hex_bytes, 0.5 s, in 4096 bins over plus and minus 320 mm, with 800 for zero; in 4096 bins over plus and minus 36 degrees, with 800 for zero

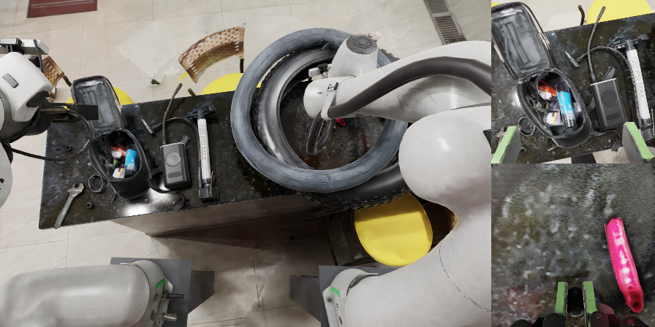R 249 874 461, -1 100 -2, 95 1 32, 18. L -355 526 293, 3 88 47, 100 -2 -1, 91. Camera 907, -1 94 33, 100 1 0

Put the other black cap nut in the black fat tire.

7FF7FF83E7EE7F07F3FFD800800800800800800000
